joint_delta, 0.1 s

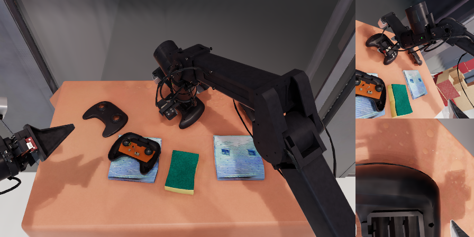R joints 35 146 127 -49 17 -9, 507 -28 35, 42 -7 -91, 56 -76 32, 81. L joints 12 44 22 1 54 -31, 260 213 220, 68 -70 -24, -32 -58 75, 82. Camera -38 -1 649, 62 0 -79, 0 -100 0

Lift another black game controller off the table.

R501500501502498497501 L500500500500500500501
